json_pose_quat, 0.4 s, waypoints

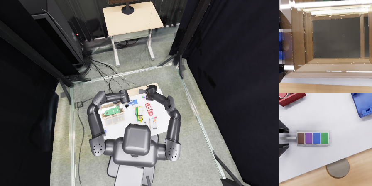R 538 -106 45, 0 -1 -100, 100 -2 0, 18. L 439 155 43, 0 0 -100, 95 32 0, 66. Camera 66 -6 1294, 38 2 -92, 8 -100 2
{"right": {"position": [0.538, -0.106, 0.045], "rotation": [0.003, 0.714, 0.700, -0.003], "gripper": 0.018}, "left": {"position": [0.439, 0.155, 0.043], "rotation": [0.001, 0.584, 0.812, 0.001], "gripper": 0.066}}

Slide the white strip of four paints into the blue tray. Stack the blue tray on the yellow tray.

{"right": {"position": [0.537, -0.106, 0.036], "rotation": [0.002, 0.715, 0.700, -0.003], "gripper": 0.019}, "left": {"position": [0.438, 0.155, 0.037], "rotation": [0.001, 0.584, 0.812, 0.002]}}
